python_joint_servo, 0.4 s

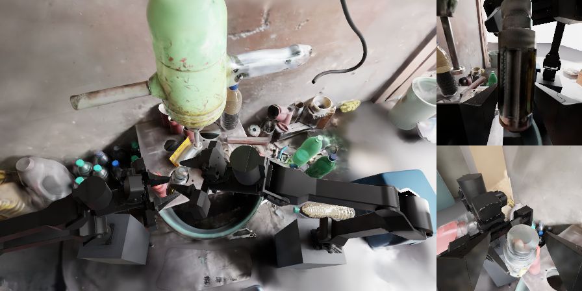R joints 76 79 64 1 -4 10, 95 85 299, 16 95 -26, 96 -22 -18, 63. L joints -70 24 19 -2 0 0, 91 110 227, 33 -93 -12, -94 -34 1, 37. Camera -126 1 835, 50 -1 -87, 2 -100 2
right.servo_j([1.330, 1.385, 1.111, 0.013, -0.063, 0.174])
right.gripper.move(0.063)
left.servo_j([-1.220, 0.415, 0.327, -0.032, 0.008, -0.005])
left.gripper.move(0.037)

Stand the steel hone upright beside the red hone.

right.servo_j([1.328, 1.386, 1.113, 0.009, -0.065, 0.178])
right.gripper.move(0.006)
left.servo_j([-1.220, 0.415, 0.327, -0.032, 0.009, -0.005])
left.gripper.move(0.000)
